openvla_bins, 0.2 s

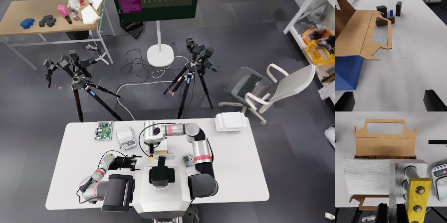R -108 225 1169, 1 42 91, -100 1 1, 8. L -227 422 1282, 89 18 42, 1 91 -42, 87. Camera 1442, -1 -42 -91

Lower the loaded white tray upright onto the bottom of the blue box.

127 127 132 128 128 128 0 128 128 128 128 128 128 255
